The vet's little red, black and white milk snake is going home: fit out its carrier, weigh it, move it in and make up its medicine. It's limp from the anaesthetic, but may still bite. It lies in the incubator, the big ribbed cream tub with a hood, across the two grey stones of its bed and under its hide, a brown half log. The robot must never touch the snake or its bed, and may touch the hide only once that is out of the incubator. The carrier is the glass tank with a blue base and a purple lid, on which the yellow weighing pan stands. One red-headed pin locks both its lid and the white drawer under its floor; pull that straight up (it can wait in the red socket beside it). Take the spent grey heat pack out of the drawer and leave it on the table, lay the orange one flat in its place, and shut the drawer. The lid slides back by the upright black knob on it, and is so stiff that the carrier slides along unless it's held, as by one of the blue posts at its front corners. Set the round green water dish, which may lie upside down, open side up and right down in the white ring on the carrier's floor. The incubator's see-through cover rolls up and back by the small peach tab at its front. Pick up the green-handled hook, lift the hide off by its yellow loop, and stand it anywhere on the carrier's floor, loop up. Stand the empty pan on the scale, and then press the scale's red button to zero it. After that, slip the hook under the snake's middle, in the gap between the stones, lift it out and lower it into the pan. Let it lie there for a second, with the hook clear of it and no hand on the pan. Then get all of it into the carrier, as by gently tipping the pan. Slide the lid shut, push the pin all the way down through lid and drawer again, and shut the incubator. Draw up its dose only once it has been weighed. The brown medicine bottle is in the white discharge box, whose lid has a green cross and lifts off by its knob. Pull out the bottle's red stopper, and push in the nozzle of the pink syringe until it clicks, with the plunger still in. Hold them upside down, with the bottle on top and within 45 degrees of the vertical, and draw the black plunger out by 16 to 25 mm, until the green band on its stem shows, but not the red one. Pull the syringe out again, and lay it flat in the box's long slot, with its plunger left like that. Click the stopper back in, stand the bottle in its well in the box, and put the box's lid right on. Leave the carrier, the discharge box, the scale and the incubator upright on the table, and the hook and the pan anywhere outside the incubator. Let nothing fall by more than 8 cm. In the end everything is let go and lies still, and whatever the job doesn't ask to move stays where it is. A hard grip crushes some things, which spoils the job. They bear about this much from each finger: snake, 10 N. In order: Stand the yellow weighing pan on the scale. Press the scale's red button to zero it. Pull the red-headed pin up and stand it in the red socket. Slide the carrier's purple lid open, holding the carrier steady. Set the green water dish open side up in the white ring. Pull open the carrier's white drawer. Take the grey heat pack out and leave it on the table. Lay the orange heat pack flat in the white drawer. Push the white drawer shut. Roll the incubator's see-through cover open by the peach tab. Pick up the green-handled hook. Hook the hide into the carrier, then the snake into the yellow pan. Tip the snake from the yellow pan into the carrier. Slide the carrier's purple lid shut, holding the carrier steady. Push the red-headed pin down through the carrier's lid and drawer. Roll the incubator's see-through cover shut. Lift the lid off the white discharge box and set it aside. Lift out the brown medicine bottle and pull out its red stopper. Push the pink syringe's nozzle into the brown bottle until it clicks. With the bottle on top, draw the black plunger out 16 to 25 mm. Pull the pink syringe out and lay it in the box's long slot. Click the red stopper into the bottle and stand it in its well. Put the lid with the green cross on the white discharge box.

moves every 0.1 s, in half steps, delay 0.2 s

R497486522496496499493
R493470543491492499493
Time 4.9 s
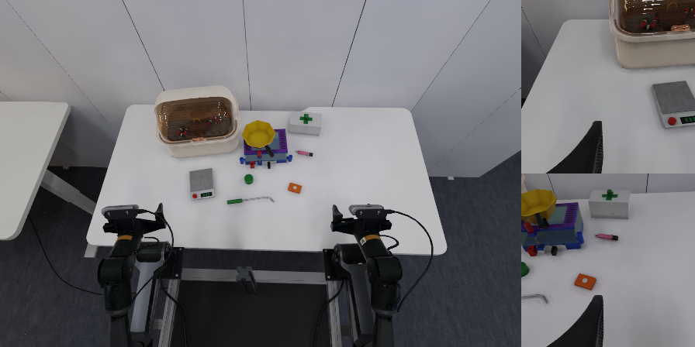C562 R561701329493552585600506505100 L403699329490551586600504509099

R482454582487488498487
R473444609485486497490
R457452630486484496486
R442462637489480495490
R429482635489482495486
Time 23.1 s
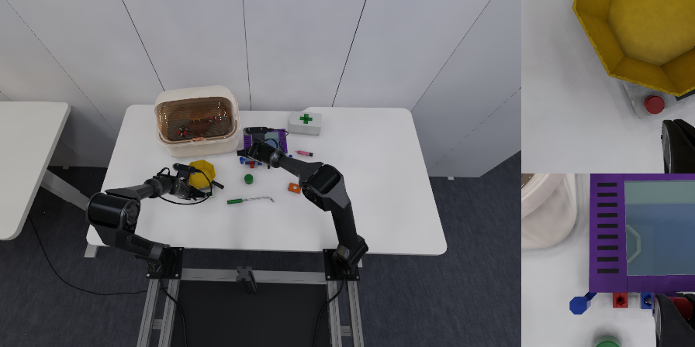C562 R490739402498587549600500505014 L424753362506597525597500477000

R503404495
R503410495
R502418494
R501438491
R501454491
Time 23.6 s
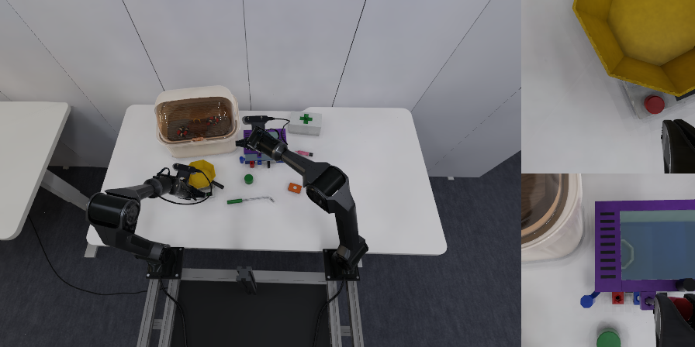C562 R490725403498587549600500504014 L424753362506597525597500477000

R501474488
R501484488
R477492487
R457496486
R450504486
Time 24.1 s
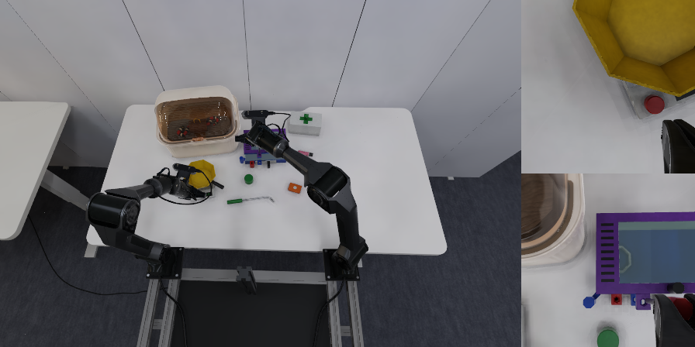C562 R490719403497586550600500505014 L424753362506597525597500477000

R458514484
R474524488
R485528490
R493546493
R494562494
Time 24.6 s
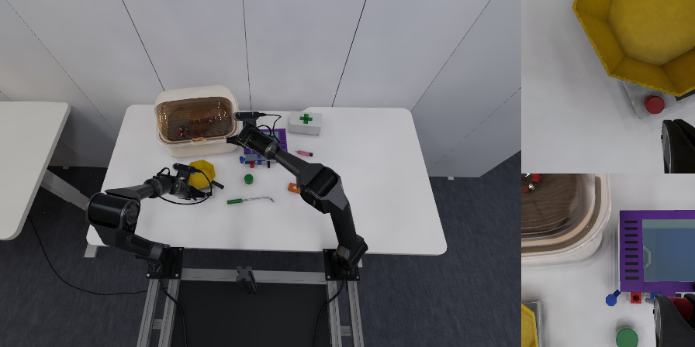C562 R483720402496587550600501506014 L424753362506597525597500477000

R496572495
R496574495
R498554496
R499534497
R501516498
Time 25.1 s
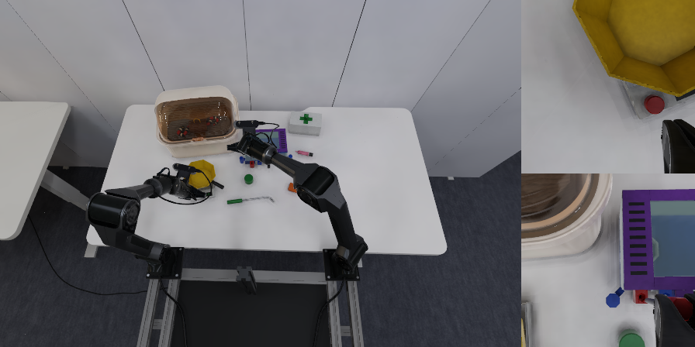C562 R482733402497587549600500505014 L424753362506597525597500477000

R501506498
R502504497
R502506497
R502504497
R502504497
R502504497
R501504496
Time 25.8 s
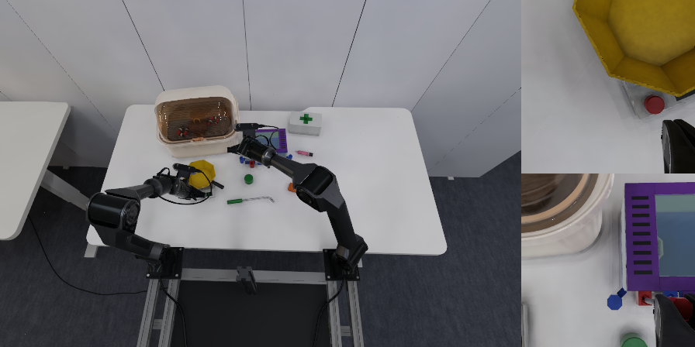C562 R482735402497587550600501505014 L424753362506597525597500477000

hold
hold
hold
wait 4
R500508500502500501490
R499516502503500502490
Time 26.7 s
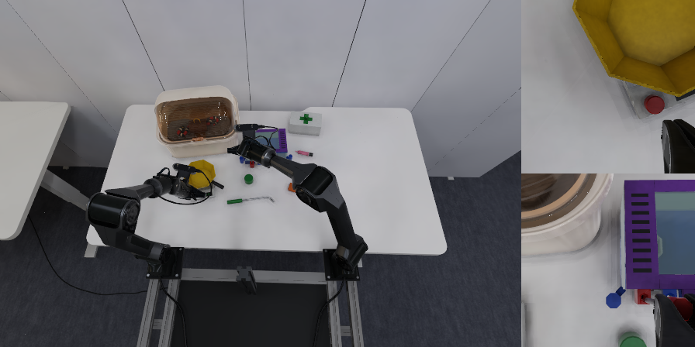C562 R482735401497587550600500506014 L424753362506597525597500477000

R498522503
R498524503
R498528503
R498534503
R498530503
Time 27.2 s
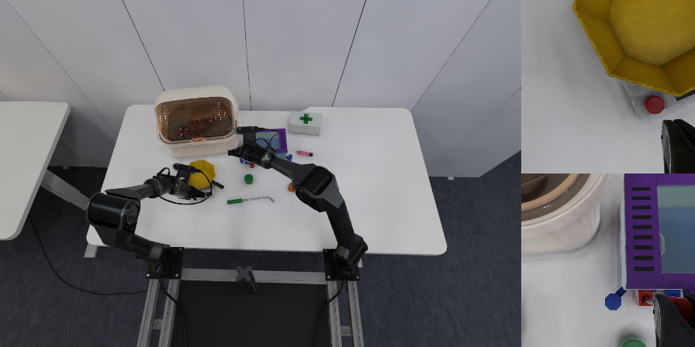C562 R482739401497586551600500505014 L424753362506597525597500477000

R499528502
R499518502
R501510503
R502506501
hold
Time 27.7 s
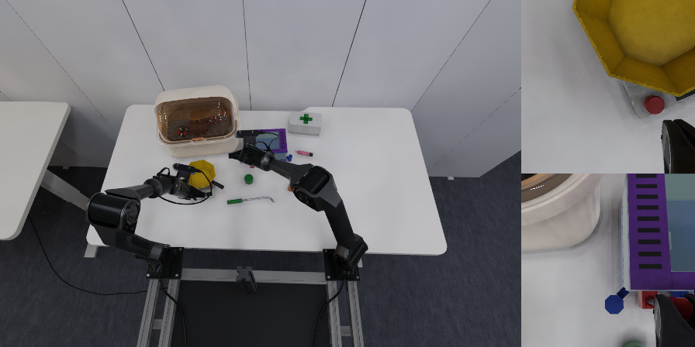C562 R482744402497586552600500506014 L424753362506597525597500477000

hold
hold
hold
R502500501500502500519 L499500502501500503500
R502500501500502500519 L499500502503498507500
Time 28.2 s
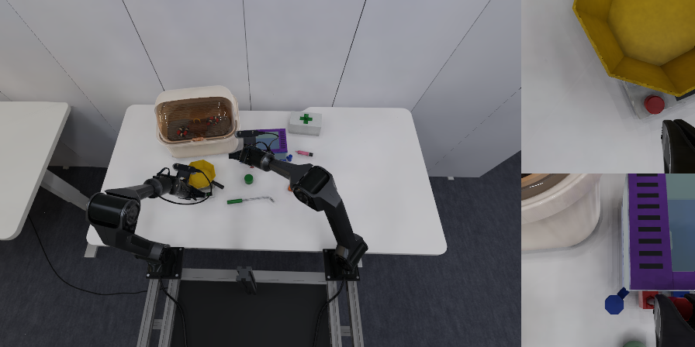C562 R482744402497586552600500506014 L424753362506597525597500477000

R501482491500500500515 L507480514517504504514
R503464481 L518460524531512501507
R519448479502488501500 L543448543539524495506
R532436481503480502500 L564448552542530492500
R553440492509464501500 L590462563538538489509
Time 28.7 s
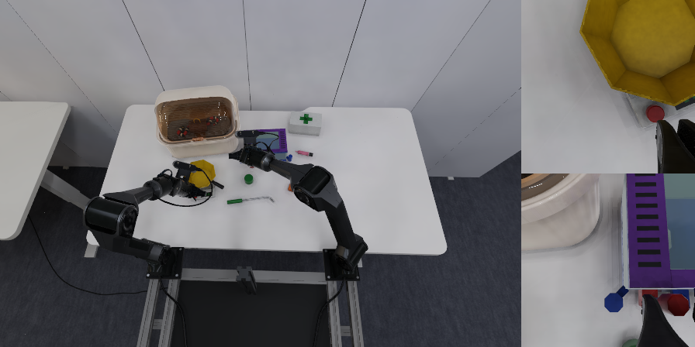C562 R482743401496586552600501506031 L424749365504594535596505474007

R563444503512452503500 L610472573534542489506
R572456514514440507500 L622486584529540486509
R568464517513436509500 L627500587526538486506
R545472515512452508500 L588504559517524489500
R541480515515452503500 L585506557515522488506
